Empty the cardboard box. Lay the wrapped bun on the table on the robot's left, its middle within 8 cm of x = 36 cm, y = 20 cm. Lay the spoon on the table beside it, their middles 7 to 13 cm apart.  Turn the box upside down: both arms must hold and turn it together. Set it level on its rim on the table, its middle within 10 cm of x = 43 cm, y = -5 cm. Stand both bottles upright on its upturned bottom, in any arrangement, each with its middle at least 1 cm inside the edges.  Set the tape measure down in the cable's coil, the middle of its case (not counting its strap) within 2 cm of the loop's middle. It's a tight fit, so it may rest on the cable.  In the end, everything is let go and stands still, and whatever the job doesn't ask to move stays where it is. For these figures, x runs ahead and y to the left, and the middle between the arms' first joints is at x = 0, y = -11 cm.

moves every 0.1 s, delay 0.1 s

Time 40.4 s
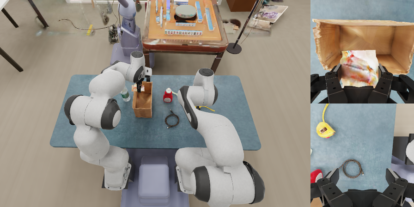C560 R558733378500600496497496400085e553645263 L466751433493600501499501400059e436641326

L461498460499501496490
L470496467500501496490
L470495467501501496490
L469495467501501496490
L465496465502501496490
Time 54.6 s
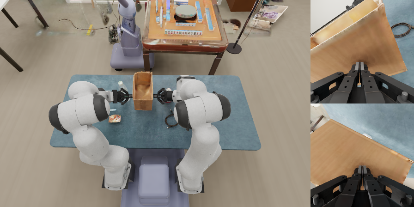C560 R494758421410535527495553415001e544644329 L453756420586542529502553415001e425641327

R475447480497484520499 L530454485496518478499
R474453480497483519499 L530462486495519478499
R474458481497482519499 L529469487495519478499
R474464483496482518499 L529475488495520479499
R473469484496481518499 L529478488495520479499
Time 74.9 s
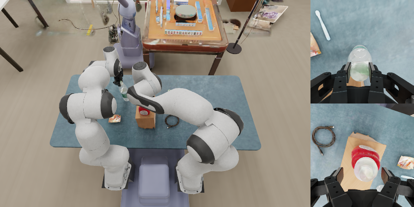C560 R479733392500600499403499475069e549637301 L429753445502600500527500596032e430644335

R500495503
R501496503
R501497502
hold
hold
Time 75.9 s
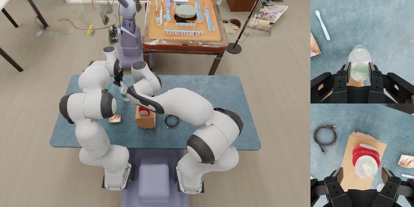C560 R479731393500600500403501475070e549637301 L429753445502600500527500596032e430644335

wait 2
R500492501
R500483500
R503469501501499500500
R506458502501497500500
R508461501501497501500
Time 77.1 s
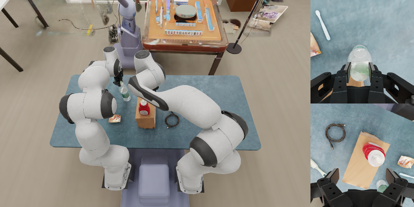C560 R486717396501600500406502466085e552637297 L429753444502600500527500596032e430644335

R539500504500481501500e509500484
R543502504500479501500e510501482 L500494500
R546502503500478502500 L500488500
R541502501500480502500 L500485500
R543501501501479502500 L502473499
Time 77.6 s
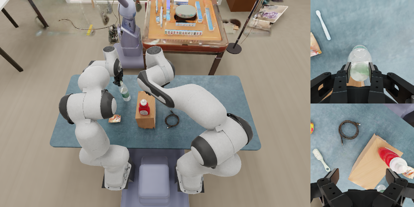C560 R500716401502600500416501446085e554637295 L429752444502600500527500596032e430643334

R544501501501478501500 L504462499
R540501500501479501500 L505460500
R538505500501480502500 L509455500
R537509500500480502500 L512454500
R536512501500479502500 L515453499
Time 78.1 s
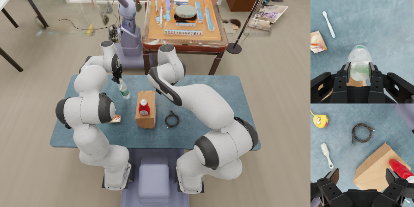C560 R514716404502600500431501428085e557637293 L430740442502600500526500596032e430641328

R535518501501479502500 L516452499
R532523502502478502500 L516452499
R530527503502478503500 L516452499
R529531504502478503500 L516453499
R529532505503478503500 L517453498
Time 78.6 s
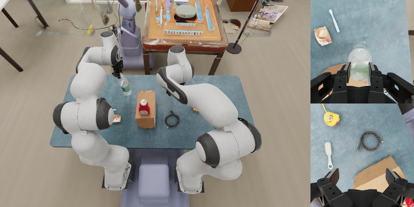C560 R527722406502600498450499414085e559637294 L436722440502600500526500596032e430639322

R528532506503479502500 L517455499
R529534506503478502500 L524461496
R530536507502477502500 L530467493
R527533507502479502500 L530475493
R527532507502480502500 L535485490
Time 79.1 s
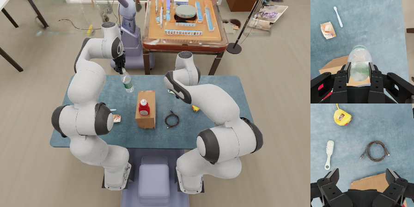C560 R540734409502600498475499403085e560637296 L445706435502600500526500596032e431638317

R526532507502480502500 L538491488
R526532507502479502500 L541496487
R527532507502479502500 L544498484
R528533508503479502500 L545500482
R528533508503479502500 L544501480
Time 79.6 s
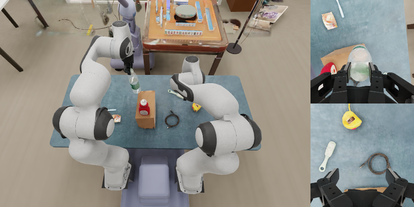C560 R549744411501600498496498400085e560637301 L458704431502600500526500596032e432638314

R530534508503478502500 L544504479
R531536508502477502500 L543507479
R527532507502480502500 L538508482
R527533508502479502500 L530517487
R527535509502478503500 L524525492
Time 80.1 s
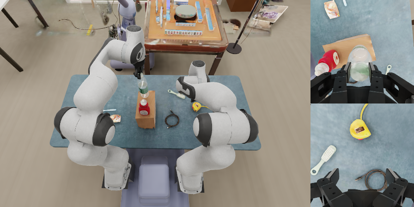C560 R561755414502600498521498402085e559638308 L473705422500600499527501596032e433638311

R524531508502481503500 L517526497
R526533509502480503500 L512526500
R527533510503480503500 L508522502
R526530510503481503500 L507518503
R525528510503483502500 L507512504
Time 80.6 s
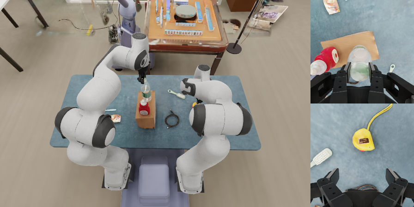C560 R570766416501600498544498410085e557640317 L477714420499600498527502596032e434638310

R522524510503485501500 L507507504
R519520511503487501500 L508503505
R516516510503489501500 L508501505
R513513509503491501500 L508501505
R511510508503493501500 L508501505
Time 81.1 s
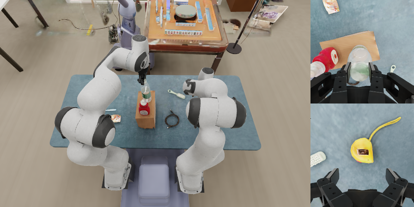C560 R578774417500600498558498419085e555642325 L477716420500600499527501596032e434638310

R509508508503494501500 L507501503
R508507507503494501500 L506501502
R508507507503494501500 L504502501
R509508507503494501500 L503502501
R507507506503495501500 L501501501
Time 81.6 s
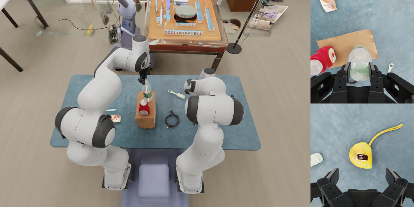C560 R581776418501600497564497423085e554643329 L479716420501600500527500596032e434638310

R505506506503497501500 L501501501499500500538
R503504505503498501500 L500500501500500500538
R501502505504499502500 L500500501500500500538
R501501505504499502500 L500500501499500500530
R501501505504499502500 L500500500499500500521
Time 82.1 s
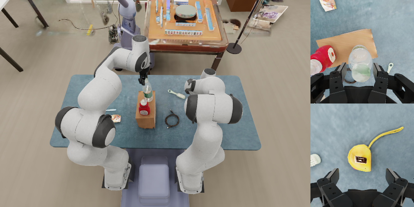C560 R582778419501600497566498425085e554644330 L479716421502600500527499596054e434638310

R501501503503499501500 L499501500499500500512
hold
hold
R498501498
R499501498
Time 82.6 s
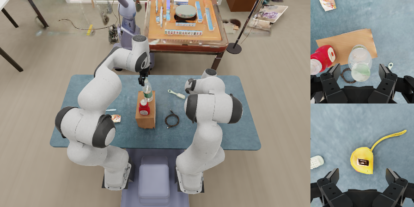C560 R582778420500600500566500425085e554644331 L479716421502600500527499596070e434638311

R499500498
hold
hold
hold
hold
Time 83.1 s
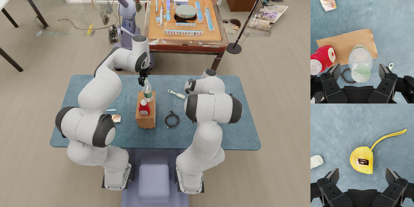C560 R582778420499600500566500425085e554644331 L479716421502600500526500596070e434638311

hold
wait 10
L500493500
L500486500
L499471499
L499460499
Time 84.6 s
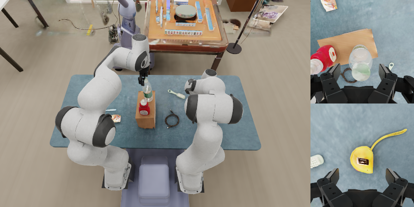C560 R582778420499600500566501425085e554644330 L479714421502600499527501596070e434638311

L498462498
R500510500 L492461492
R500519501 L485462484
R501522502500499500500 L484468483
R502534503 L481474479
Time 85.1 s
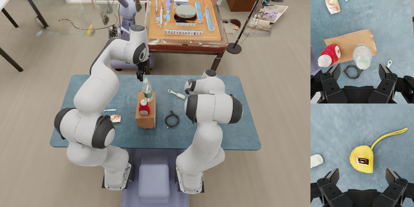C560 R582779419499600500566501425085e554645331 L477701419501600499527501596070e434637309

R503540505499498499500 L481481478
R503542505 L482487477
R504540506 L483492478
R504534507500498499500 L484496480
R504528509 L487499482
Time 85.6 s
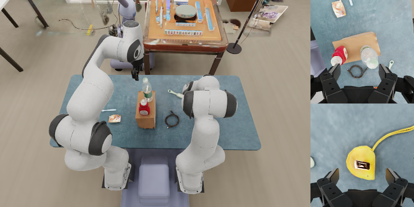C560 R581791418499600500567501426085e553648339 L472693414502600499527501596070e432637303

R504522510 L489501484
R504518510 L490502486
R503517510 L491502487
R503516509 L491501487
R503517509 L491501488
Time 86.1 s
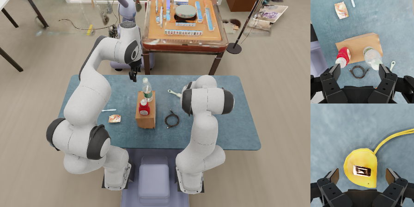C560 R582796419499600500568501427085e552651343 L469692411502600499527501596070e431637299

R503517508 L492501488
R503514508 L493502489
R502511508 L494503491
R502509508500499500460 L495503492
R502508508500499500460 L495503492
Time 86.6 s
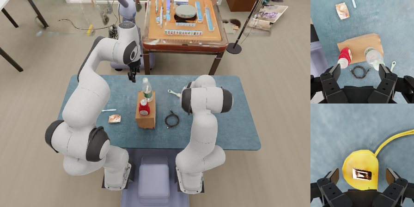C560 R582799419499600500568500427083e552653346 L468692410502600499527501596070e430637298

R502507507500499500460 L495503493
R502507507500499500460 L496503493
R502507506500499500460 L498502496
R502507504500499500460
R501507502499500500460
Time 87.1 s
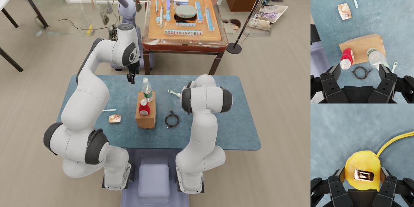C560 R582799421499600501568501427061e552653346 L467692407501600498527501596070e430637296

R501507500499500499460 L501500503
R501507500 L501501503
R501507500 L501500503
R501507499 L501500502
R500507499
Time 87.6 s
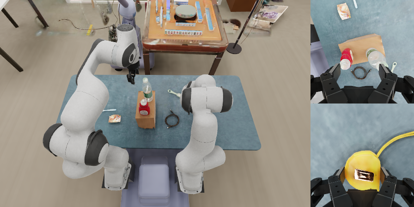C560 R582799421499600501569502427061e552654346 L467692407502600500527500596070e430638295

R500507499
R500507499
R500507499
R500507499
R500507499
R500507499
R500507499
R500507499
R500507499
R500507499
R500507499
R500507499
R500507499
R500507499
R500507499
R500507499
R500507499
R500507499
R500507499
R500499499
R500492499
R496477497
R492462494
R479458486
R466459478
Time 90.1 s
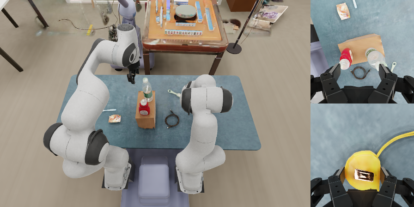C560 R582797422500600501569500428061e552652345 L467692408502600500527500596070e430637295

R463467473
R458476466
R457483463
R456486462
R468487469
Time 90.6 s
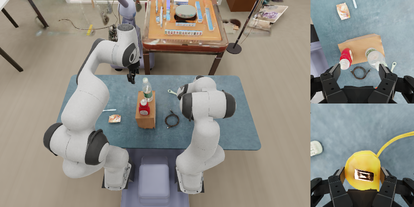C560 R569790416500600500570500428061e550647335 L467692408502600500527500596070e430637295

R467487471
R466488471
R460488469
R467489474
R465489473
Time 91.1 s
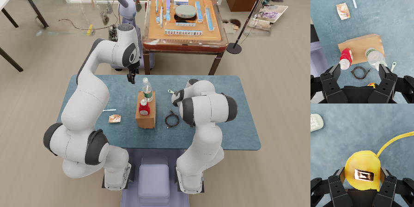C560 R557789408500600498569499428061e549644329 L467692408502600500527500596070e430637295

R464488473
R460489471
R467489475
R469489476
R473489477
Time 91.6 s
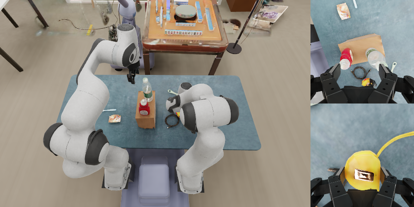C560 R544789401500600498570499428061e549642324 L467692408502600499527500596070e430637295

R475490478
R477490480
R480491482
R485491484
R487491486
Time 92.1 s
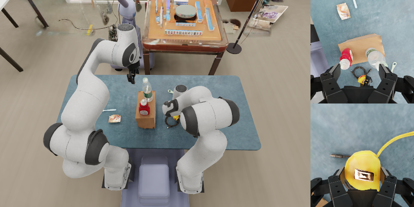C560 R536788396500600498569499428061e549641320 L467692408502600499527500596070e430637295

R489491487
R489491488
R489491488
R488491487
R491492488
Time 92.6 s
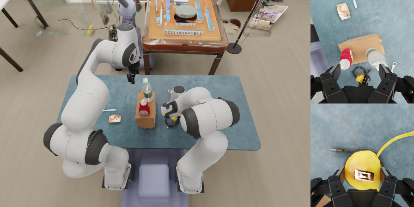C560 R533788394500600498569499428061e548640319 L467692408502600499527500596070e430637295

R493492490
R496492491
R497492492
R497492492
R497492492
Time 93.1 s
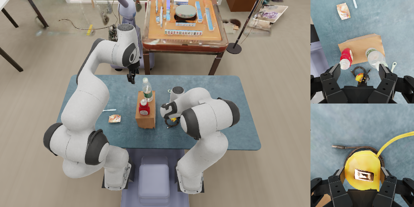C560 R532788393500600499569499428061e549640319 L467692408502600499527500596070e430637295

R497492493
R498494495
R500496497
R502499499
R502501501
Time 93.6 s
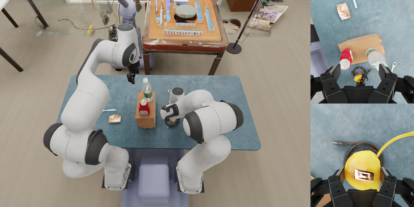C560 R530786391500600500569501427061e550639315 L467692408502600499527500596070e430637295

R502502502
R501502502
R500502502
R500502502
R500502502
R500502502
R500502502
R500501502
R500501502
R500500502
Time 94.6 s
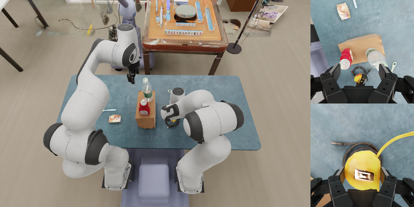C560 R531786391500600500568500427061e551639315 L467692408502600499527500596070e430637295

hold
hold
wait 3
R500505500
R500510501
R500518501
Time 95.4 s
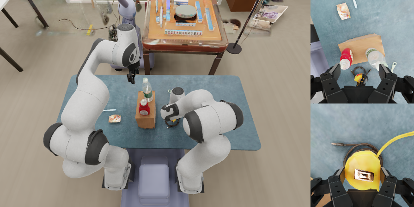C560 R531786392500600500568500427061e550639316 L467692408502600499527500596070e430637295

R499522502
R499524502
R498522502
R498517502
R497513502
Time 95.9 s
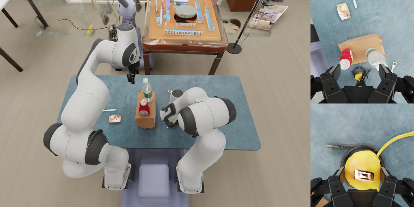C560 R532793392501600500569500427061e546641322 L467692408502600499527500596070e430637295

R497511502
R498511502
R498511502
R499511501
R501510501
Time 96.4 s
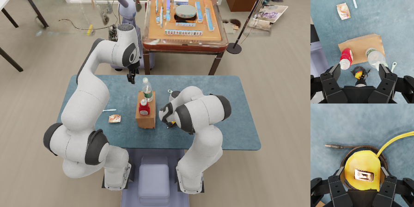C560 R531796392500600500569500427061e543643326 L467692408502600499527500596070e430637295

R502509501
R503509501500500501519
R503509501500500501519
R503509501500500500519
R503508501500501500513
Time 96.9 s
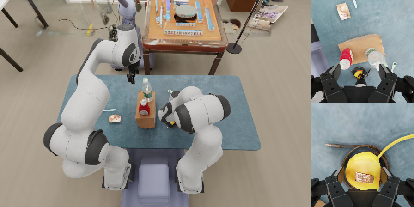C560 R530797392500600500569500428072e543643326 L467692408502600499527500596070e430637295

R502505500
hold
hold
R499497500
R499497500
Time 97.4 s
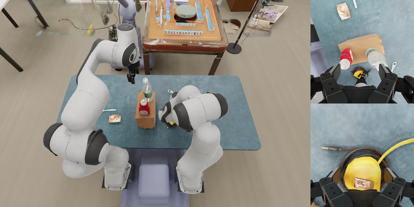C560 R531800392500600500569500427080e542645329 L467692408502600499527500596070e430637295

R499497499
R499497499
R500497499
R500497499
R500497499
R500498498
R500499497
R501500497
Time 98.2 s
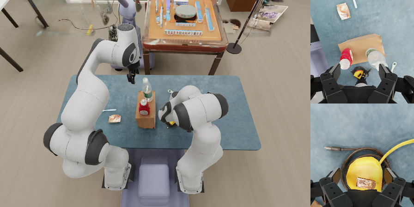C560 R531799393500600501568501427080e542644328 L467692408502600499527500596070e430637295

R501500497
R501500497
R501500498
hold
hold
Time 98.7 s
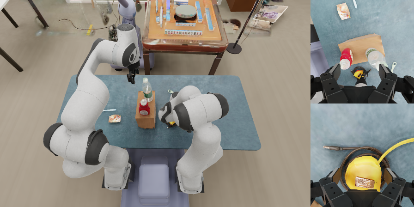C560 R531799392500600501568501427080e542644328 L467692408502600499527500596070e430637295

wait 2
R500493500
R500486500
R500469500
R500454500
R498440500
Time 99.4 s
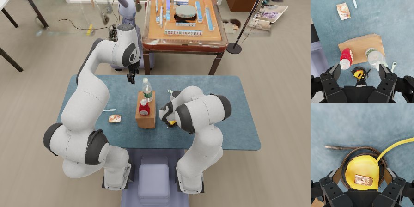C560 R532795392500600499569500428080e545642324 L467692408502600499527500596070e430637295

R497430499
R496429498
R497431498
R499446499
R501460500
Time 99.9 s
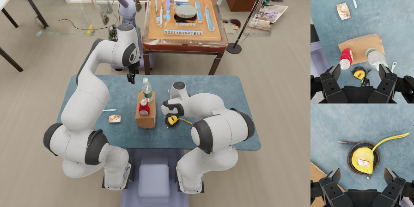C560 R531772392499600499569500428080e557638304 L467692408502600499527500596070e430637295

R502478501
R502490502
R502498503
R502501503
R502501504
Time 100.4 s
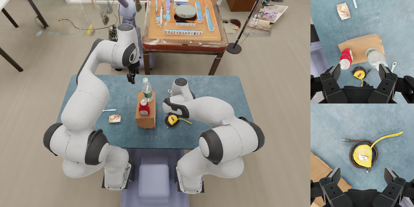C560 R530764391497600500569502428080e562638296 L467692408502600499527500596070e430637295

R502501504
R501501504
R500501504
R500501503
R499501503
